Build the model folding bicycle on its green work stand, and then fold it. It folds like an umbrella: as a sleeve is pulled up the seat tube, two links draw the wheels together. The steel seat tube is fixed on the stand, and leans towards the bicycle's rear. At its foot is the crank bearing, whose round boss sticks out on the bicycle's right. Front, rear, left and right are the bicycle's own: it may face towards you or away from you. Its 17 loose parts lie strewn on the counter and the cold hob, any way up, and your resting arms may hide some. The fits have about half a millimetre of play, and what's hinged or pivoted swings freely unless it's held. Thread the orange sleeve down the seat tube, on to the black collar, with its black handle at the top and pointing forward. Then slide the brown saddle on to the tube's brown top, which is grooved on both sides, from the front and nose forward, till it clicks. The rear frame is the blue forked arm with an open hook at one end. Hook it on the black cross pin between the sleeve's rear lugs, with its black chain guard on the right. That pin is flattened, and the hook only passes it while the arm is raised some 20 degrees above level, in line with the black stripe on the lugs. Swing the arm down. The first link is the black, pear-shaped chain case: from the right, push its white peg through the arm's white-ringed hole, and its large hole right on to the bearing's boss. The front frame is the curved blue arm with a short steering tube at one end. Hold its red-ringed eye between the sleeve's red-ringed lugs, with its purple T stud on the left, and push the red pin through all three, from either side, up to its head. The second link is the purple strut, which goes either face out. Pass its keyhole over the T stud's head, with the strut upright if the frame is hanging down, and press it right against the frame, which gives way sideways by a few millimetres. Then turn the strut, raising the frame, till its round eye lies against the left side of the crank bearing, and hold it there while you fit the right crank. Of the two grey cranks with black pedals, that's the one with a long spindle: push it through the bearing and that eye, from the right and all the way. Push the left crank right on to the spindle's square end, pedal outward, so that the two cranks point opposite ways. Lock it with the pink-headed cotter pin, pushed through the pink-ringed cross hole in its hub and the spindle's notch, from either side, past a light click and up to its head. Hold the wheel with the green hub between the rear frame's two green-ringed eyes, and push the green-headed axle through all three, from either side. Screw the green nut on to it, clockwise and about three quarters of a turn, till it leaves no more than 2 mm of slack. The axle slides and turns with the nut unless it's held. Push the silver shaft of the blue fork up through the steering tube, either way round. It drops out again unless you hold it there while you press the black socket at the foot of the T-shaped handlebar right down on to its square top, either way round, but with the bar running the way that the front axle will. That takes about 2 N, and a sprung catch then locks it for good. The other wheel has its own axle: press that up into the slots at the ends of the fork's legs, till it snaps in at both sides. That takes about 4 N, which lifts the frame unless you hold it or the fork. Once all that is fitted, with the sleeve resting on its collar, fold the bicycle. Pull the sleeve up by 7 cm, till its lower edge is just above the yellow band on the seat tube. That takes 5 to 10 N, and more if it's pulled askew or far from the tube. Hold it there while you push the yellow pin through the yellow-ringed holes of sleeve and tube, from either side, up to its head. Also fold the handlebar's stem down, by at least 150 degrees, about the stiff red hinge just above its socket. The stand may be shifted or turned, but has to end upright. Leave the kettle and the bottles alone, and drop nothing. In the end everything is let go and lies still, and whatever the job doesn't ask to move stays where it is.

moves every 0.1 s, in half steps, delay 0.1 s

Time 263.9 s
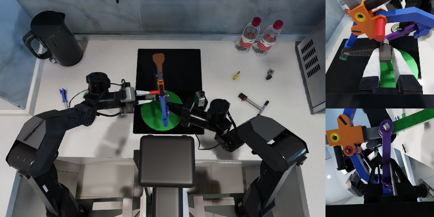C571 R506686313409516539502594466011 L491682322592532522515524404015

L500504500
L502504501
L504498501
L503492503
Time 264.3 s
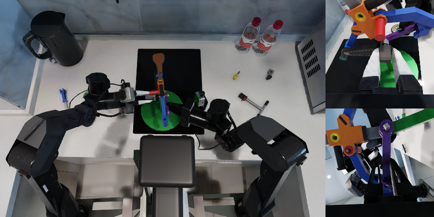C571 R505686313409516539502594466011 L491682322592531523515524404015

L503494497
L504496493
L507502492
L508504494
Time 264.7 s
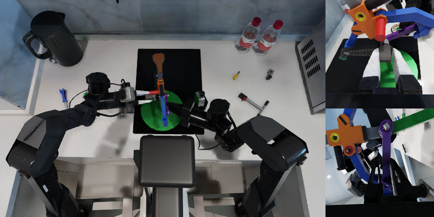C571 R505686313409516539502594466011 L491682322592531523516523404015

L508502496
L509498499
L513498500
L516500501
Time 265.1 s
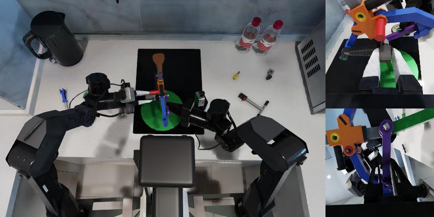C571 R505686313409516539502594466011 L491682322592531523516524404015

L515502500
L500500500500500500490
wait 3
L498502499
L496502499501498498490
L497504501
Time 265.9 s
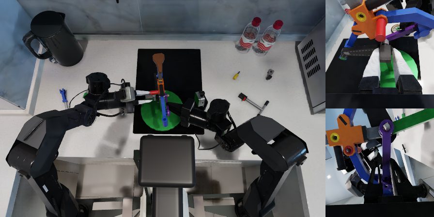C571 R505686313409516539502594466011 L491682322592531523516523404015

L501506503
L501500503
L501492503
L501494503
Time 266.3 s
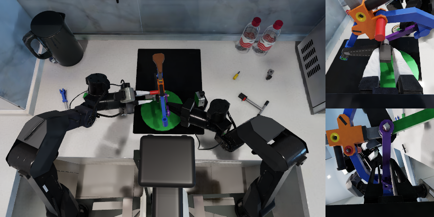C571 R505686313409516539502594466011 L491682322592530523516524404015

L503494499
L504498493
L504504493
L506506495
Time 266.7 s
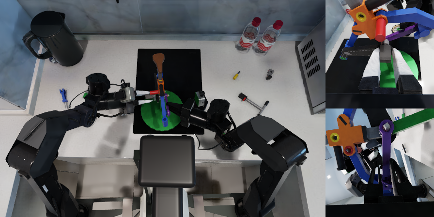C571 R505686313409516539502594466011 L491682322592531524517524404015

L507504498
L506498500
L512498502
L516500503
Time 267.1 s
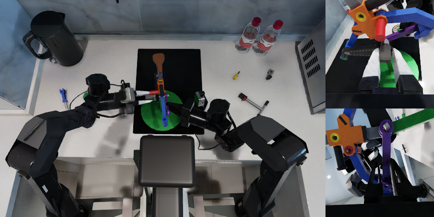C571 R505686313409516539502594466011 L491682322592531524517524404015

L516502503
L514502502
L500500500
hold
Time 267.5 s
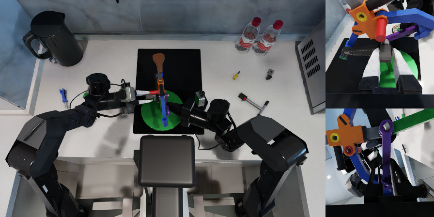C571 R506686313410516539502594466011 L491682322592531524517523404015

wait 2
L497504501498498499490
L495508503499498497490
L497506497
L499502496
L502502501
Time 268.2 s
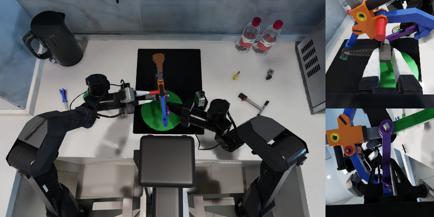C571 R506686313410516539502594467011 L491682322592529524518523404015

L500506506
L501500504
L501494503
L501494503
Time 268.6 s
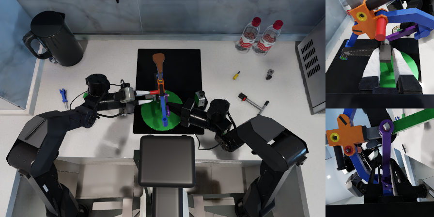C571 R506686313410516539502594467011 L491682322593530524518523404015

L503496497
L505498491
L506500494
L506504500
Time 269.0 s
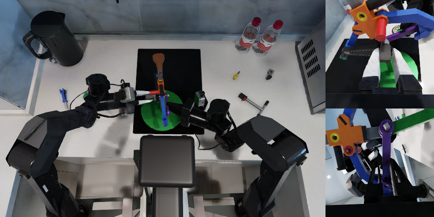C571 R506686313410516539502594466011 L491682322592530525518523404015

L510504503
L515502505
L515504505
L500500500
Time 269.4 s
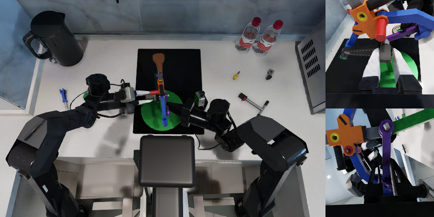C571 R506686313410516539502594466011 L492682322592530525518522404015

L500500500
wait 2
R500498500
hold
R500496500
R498496499
R498496499 L502500501
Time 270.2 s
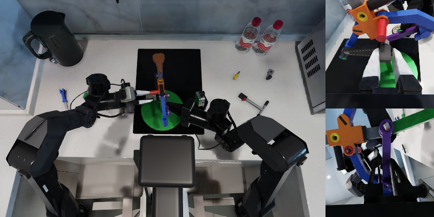C571 R506686313410516539502594466011 L492682322592530524518522404015

R499494497 L504500501
R496496499 L504500501
R496496501 L506500502
R496496499 L506500502
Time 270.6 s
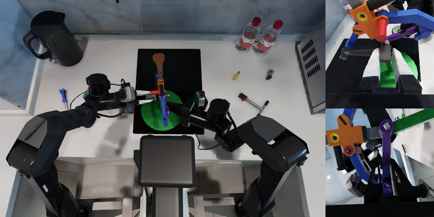C571 R506686313410517539503594466011 L492682322592530524518522404015

R496496499 L506500502
R496496499 L506500502
R496496499 L506500502
R496496499 L506500502
R496496499 L506500502
R496496499 L506500502
R496496499 L506500502
R496496499 L506500502
R496496499 L506500502
R496496499 L506500502
R496496499 L506500502
R496496501 L505500504490500499490
R496496501 L505500506480500498490
R495496503 L506500508476500497490
R496498505 L505500510476500497490
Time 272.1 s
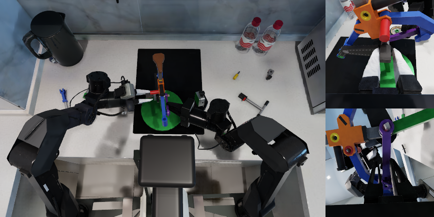C571 R505686313410517539503594466011 L492682323593531522518513403015

R497500503 L505500504496500499490
R497502503 L508502496516500503490
R497504501 L507502492528500505490
R499504497 L507502490532498504490
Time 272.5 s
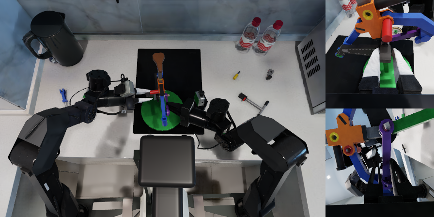C571 R505686313409516539502594466011 L492682323593531521518513403015

R497504495 L507504490532498504490
R497502495 L507504492532498506490
R497498495 L506502495518500504490
R497496495 L504502499
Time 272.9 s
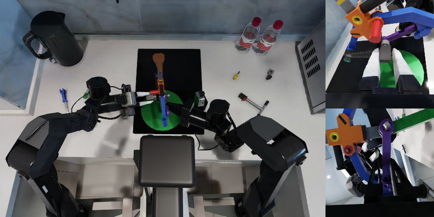C571 R505686313410516540502594467011 L492682321592528528518533407015

R496496499 L503500503492498499490
R497494501 L503500505482498498490
R497496501 L502500507480500498490
R497498501 L502500507482500496490
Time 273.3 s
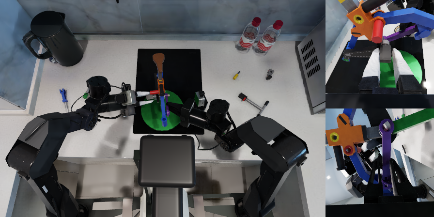C571 R505686313410517540502594466011 L492682322592529526518528406015

L503500505490500499490
hold
hold
hold
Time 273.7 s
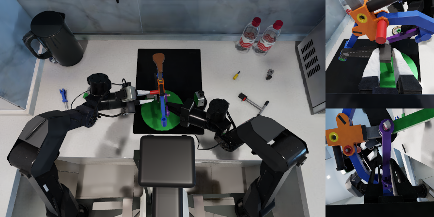C571 R505686313409517539503594466011 L492682322592530524518521404015

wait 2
R502500501500500500514 L500500500
R504502501500502500510 L501502498
R504500501500502500507 L501500498
R504492501
